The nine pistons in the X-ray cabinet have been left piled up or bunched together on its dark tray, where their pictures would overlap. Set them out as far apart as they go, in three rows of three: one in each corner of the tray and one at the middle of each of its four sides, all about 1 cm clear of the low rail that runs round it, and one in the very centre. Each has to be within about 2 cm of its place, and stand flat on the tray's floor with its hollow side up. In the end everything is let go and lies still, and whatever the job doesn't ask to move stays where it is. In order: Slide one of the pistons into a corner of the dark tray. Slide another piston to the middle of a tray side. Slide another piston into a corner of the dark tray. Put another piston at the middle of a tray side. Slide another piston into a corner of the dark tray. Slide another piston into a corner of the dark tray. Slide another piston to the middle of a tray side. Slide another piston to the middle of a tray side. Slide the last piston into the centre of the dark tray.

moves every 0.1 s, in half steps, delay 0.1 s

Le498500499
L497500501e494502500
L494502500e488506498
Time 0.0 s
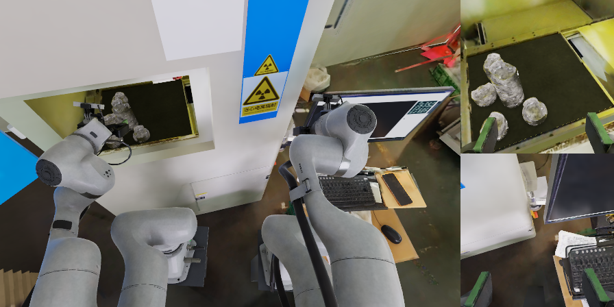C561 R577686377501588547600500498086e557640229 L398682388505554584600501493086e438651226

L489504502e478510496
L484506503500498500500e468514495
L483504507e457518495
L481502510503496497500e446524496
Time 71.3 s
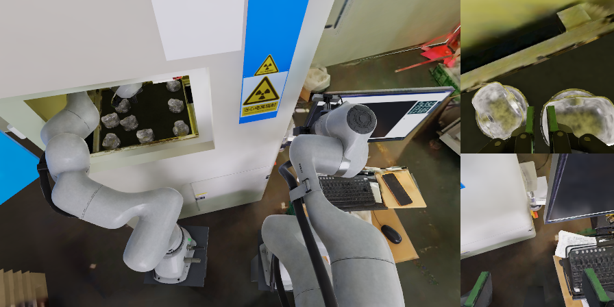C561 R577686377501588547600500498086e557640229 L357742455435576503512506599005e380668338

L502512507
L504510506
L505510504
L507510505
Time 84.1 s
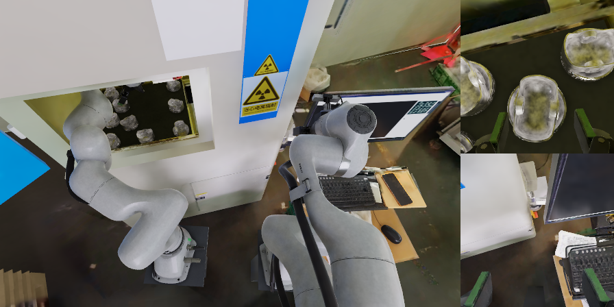C561 R577686377501588547600500498086e557640229 L362748467442582497501504600071e388679352

L493498489504526512500
L501488496505516510500
L504484501506512508500
L503486503506508508500
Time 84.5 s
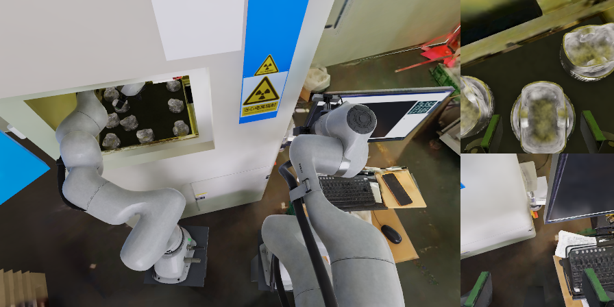C561 R577686377501588547600500498086e557640229 L360750465440580503511505599078e383679346

L499488502504508506500
L498492499505504504500
L497496497
hold
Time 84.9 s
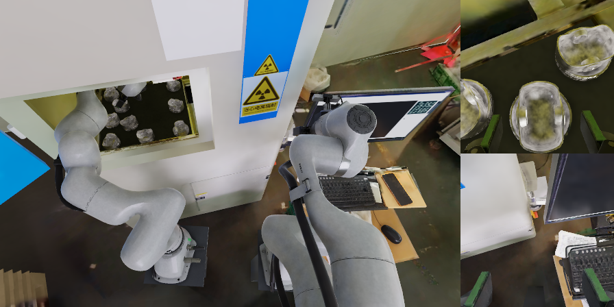C561 R577686377501588547600500498086e557640229 L360749466438578506515504599078e383677345

hold
hold
L503502503
L503500503
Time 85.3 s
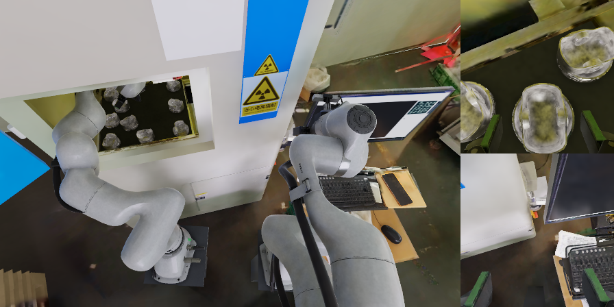C561 R577686377501588547600500498086e557640229 L360748465438578507515503599078e382677344

L502500505
L501500504
L501500504
hold
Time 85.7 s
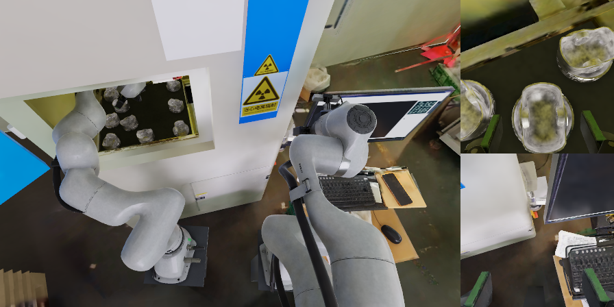C561 R577686377501588547600500498086e557640229 L360748465438578507515502599078e382677344

hold
hold
hold
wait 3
L501504498
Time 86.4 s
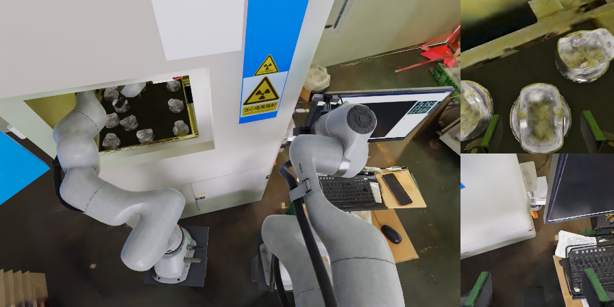C561 R577686377501588547600500498086e557640229 L360748466438578507514502599078e382677344

L501504498
L501504498
L500508500
L497514501
L496522501
L495526502
L494528504
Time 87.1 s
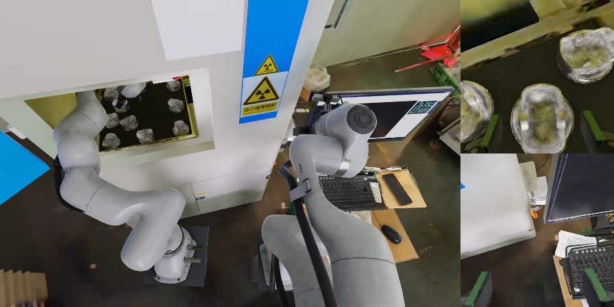C561 R577686377501588547600500498086e557640229 L359750465437578506514503599078e382677345

L495528507
L497522508
L499518508
L500510506
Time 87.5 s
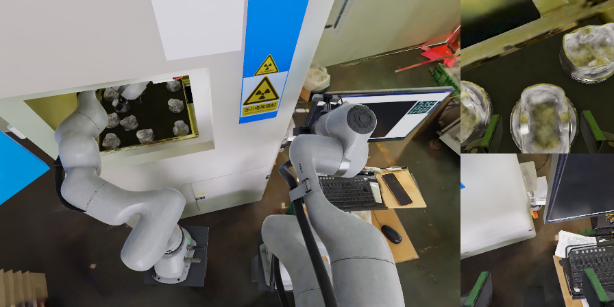C561 R577686377501588547600500498086e557640229 L358753465437578506514504599078e382679345

L502504507
L502502507
L502502507
L502502507503502499460
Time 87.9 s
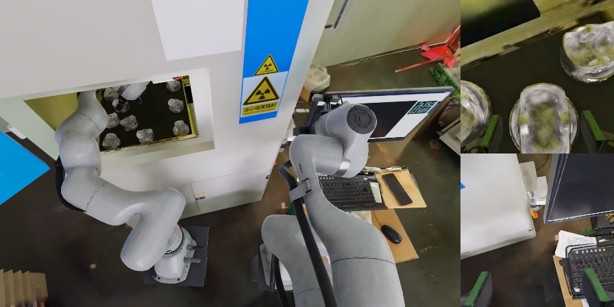C561 R577686377501588547600500498086e557640229 L358753465437578506514504599078e382679345

L502502507503502499460
L501502504501502498460
L501504503501500498460
L501504503501500498460
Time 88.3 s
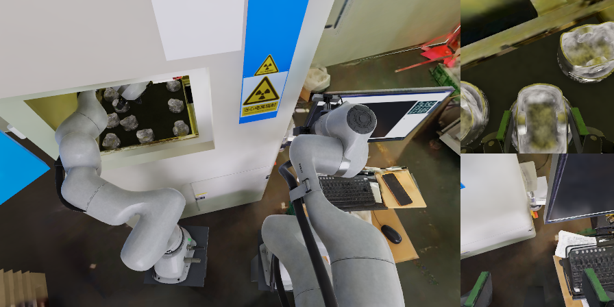C561 R577686377501588547600500498086e557640229 L358753466437578507514503599056e382679345

L499504502501500498460
L501504503501500498460
L501504503
L502504501
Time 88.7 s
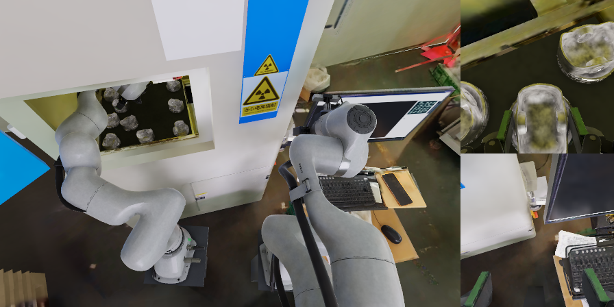C561 R577686377501588547600500498086e557640229 L358753466437578507514503599056e382679345

L502504501
hold
L502494501
L502484501
L513474517500502500490
L527464533500506500490
L554464568497510501490
L577464599497516503490
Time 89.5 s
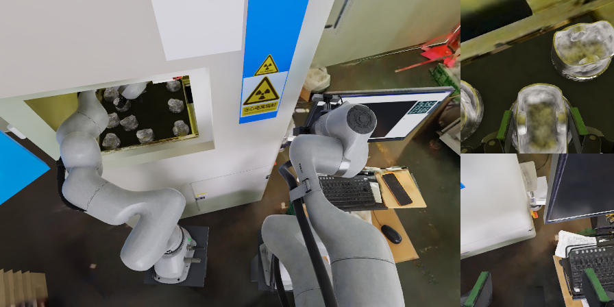C561 R577686377501588547600500498086e557640229 L360753468439579508515501599056e384680347

L596470625497518503490
L602474638497520503490
L585482621497516503490
L562488600497512503490
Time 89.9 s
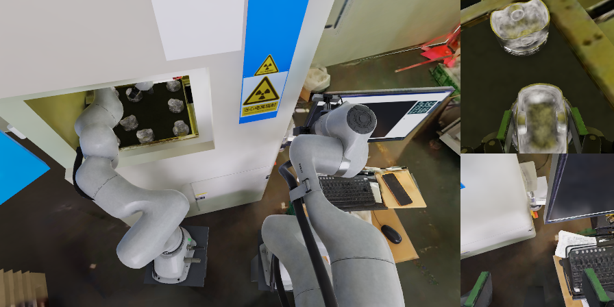C561 R577686377501588547600500498086e557640229 L375751485440579514524501597056e394684358

L526494564499508504490
L501496539499504504490
L485488518
L483484511
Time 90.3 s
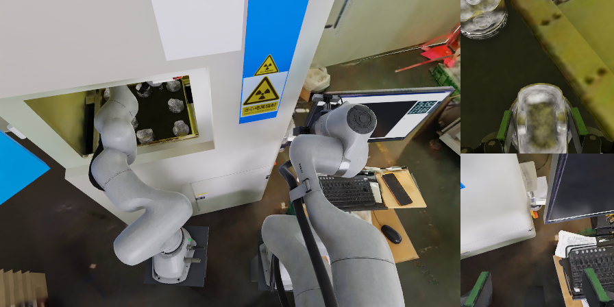C561 R577686377501588547600500498086e557640229 L383754494441579515528502596056e405688366

L487484508
L491482507e508482503
L494482506e508482503
L494482504
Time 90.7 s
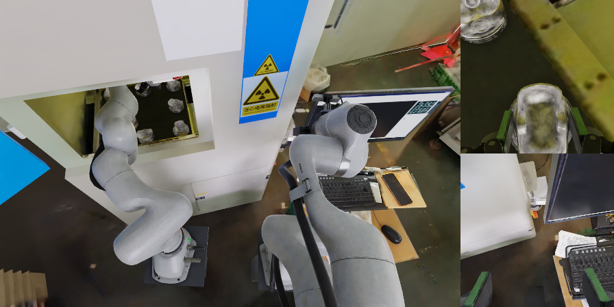C561 R577686377501588547600500498086e557640229 L382754495440579516528502596057e406689367

L497482501
L498482499
L501482498
L501484498
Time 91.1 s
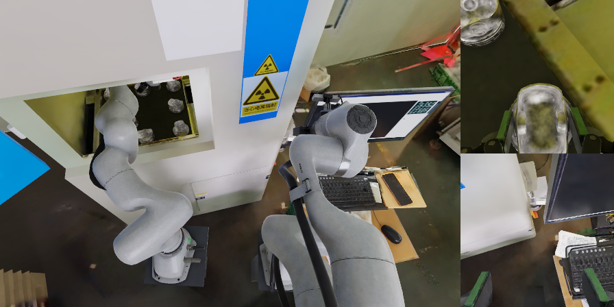C561 R577686377501588547600500498086e557640229 L381754495440579516528502596056e406688367

L500484500
L502486501
L502490501
L503496499
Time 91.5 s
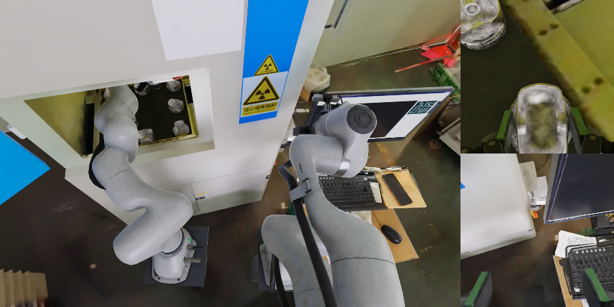C561 R577686377501588547600500498086e557640229 L381752496440578516529502596056e407687367

hold
L499504496
L499504496
L501504496
L501502496
L501502496
L501502496
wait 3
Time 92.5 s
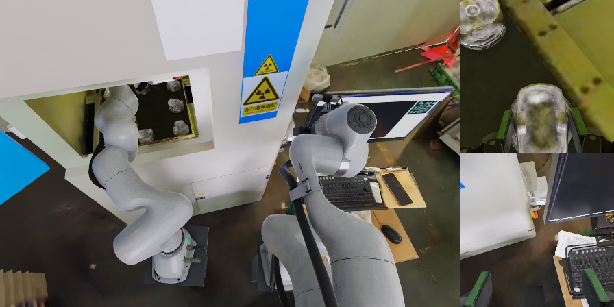C561 R577686377501588547600500498086e557640229 L381752496440578516529503596056e407686367

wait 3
L500506500
L500512500
L502514501
L502516501
L501516503502500501514
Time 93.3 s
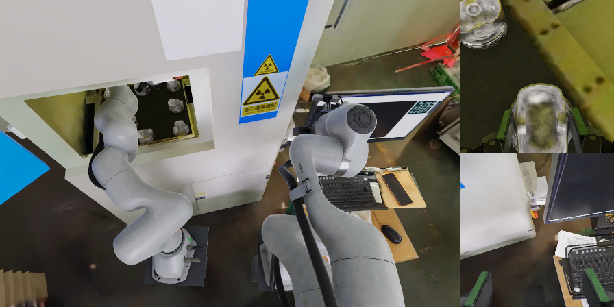C561 R577686377501588547600500498086e557640229 L381753495440578515529503596056e406686367

L499512502502500501513
L499510504502500501513
L499508504502500501507
L499508504
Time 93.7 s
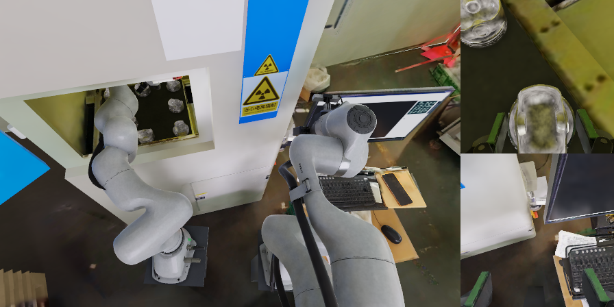C561 R577686377501588547600500498086e557640229 L381753495440578515529504596070e406687367

L499508504
L499508504
L501508504
L501506504
L501506504
L501502504
